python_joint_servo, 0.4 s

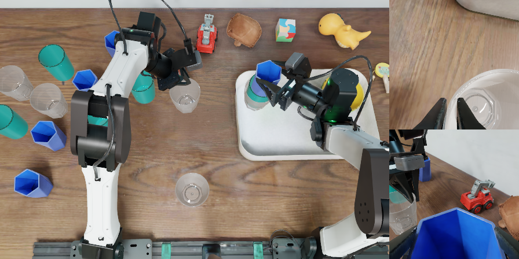R joints -2 101 43 42 -51 -13, 429 -139 181, 64 75 -19, 76 -65 1, 60. L joints -11 135 109 -55 37 65, 461 66 79, 2 -61 -79, -98 -17 10, 10. Camera 35 51 906, 32 -1 -95, -1 -100 1
right.servo_j([-0.037, 1.767, 0.748, 0.726, -0.896, -0.229])
right.gripper.move(0.060)
left.servo_j([-0.195, 2.351, 1.906, -0.964, 0.648, 1.134])
left.gripper.move(0.010)

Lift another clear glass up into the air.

right.servo_j([-0.038, 1.770, 0.771, 0.720, -0.904, -0.210])
right.gripper.move(0.049)
left.servo_j([-0.189, 2.316, 2.004, -1.089, 0.644, 1.134])
left.gripper.move(0.000)
